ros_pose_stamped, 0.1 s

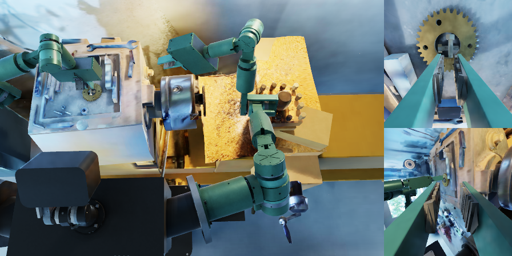R 440 -148 475, 16 81 -57, -6 -57 -82, 22. L 444 149 327, 6 -4 -100, 1 100 -4, 12. Camera -82 -213 1308, 33 -2 -94, -3 -100 1
right_pose: {position: {x: 0.4396, y: -0.1476, z: 0.4749}, orientation: {x: -0.884, y: 0.066, z: -0.056, w: 0.460}}
right_gripper: {position: 0.0223}
left_pose: {position: {x: 0.4442, y: 0.1495, z: 0.3271}, orientation: {x: 0.003, y: 0.999, z: -0.020, w: 0.031}}
left_gripper: {position: 0.0123}

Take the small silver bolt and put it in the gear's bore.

right_pose: {position: {x: 0.4395, y: -0.1475, z: 0.4748}, orientation: {x: -0.884, y: 0.066, z: -0.056, w: 0.460}}
right_gripper: {position: 0.0220}
left_pose: {position: {x: 0.4443, y: 0.1496, z: 0.3526}, orientation: {x: 0.003, y: 0.999, z: -0.022, w: 0.032}}
left_gripper: {position: 0.0121}
